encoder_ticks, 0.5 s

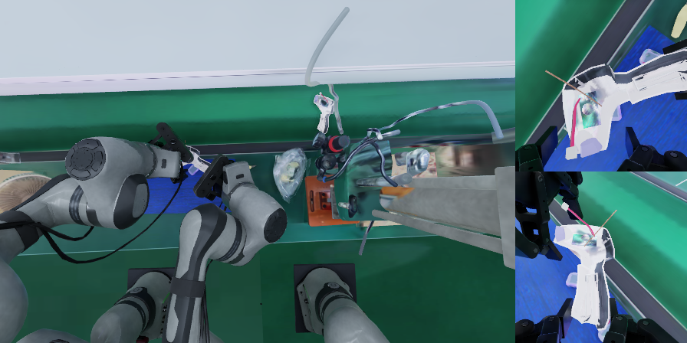R joints -53 -65 100 -143 130 124 -91, 425 79 114, 40 54 -74, 80 -60 0, 43. L joints -25 2 11 -149 -7 158 45, 458 190 114, 11 -8 -99, -80 -60 -4, 75. Camera 370 -65 797, 8 -1 -100, -2 -100 1
1446,1307,3190,419,3528,3463,1009,43,1767,2074,2168,354,1965,3847,2560,75

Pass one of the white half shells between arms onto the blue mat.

1446,1308,3191,418,3527,3464,1008,2,1767,2076,2168,355,1962,3850,2558,12
